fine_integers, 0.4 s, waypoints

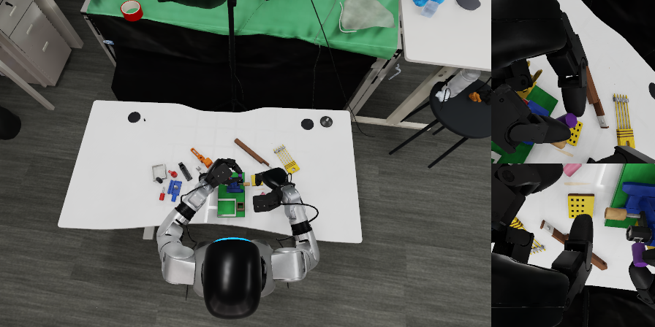R 268 -98 102, -9 26 -96, 82 57 7, 41, tips 3 60 135, 0 110 130, -42 45 65. L 316 -10 126, -16 -81 -56, -99 16 6, 13, tips 16 -75 124, 14 -93 129, -36 -43 61. Camera -3 -33 1091, 36 0 -93, -2 -100 0
26777,-9842,10162,-13433,-25992,-2800,4090,253,6047,13457,29,11030,12975,-4240,4531,6456,31582,-962,12622,14977,-16999,7234,1289,1572,-7473,12410,1429,-9306,12874,-3630,-4272,6051

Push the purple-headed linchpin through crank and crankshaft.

26779,-9857,10166,-13452,-25989,-2802,4734,266,6128,13446,32,11019,12973,-4240,4531,6455,31306,-910,11739,15073,-16918,7040,0,1573,-7479,12406,1425,-9327,12881,-3630,-4272,6047
